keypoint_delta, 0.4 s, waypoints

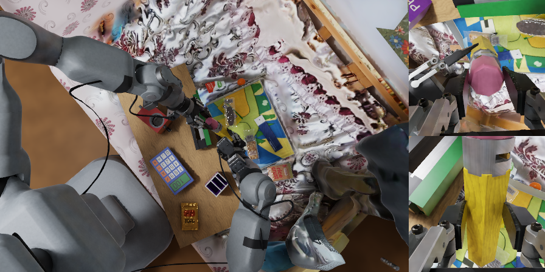R 54 1199 67, -25 77 59, 72 -26 65, 36. L 4 1140 98, 58 75 -32, -2 40 92, 35. Camera 1390, -1 100 5, 100 1 0

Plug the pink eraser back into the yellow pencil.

R500500500526490524473509476 L499500501507481468492519532
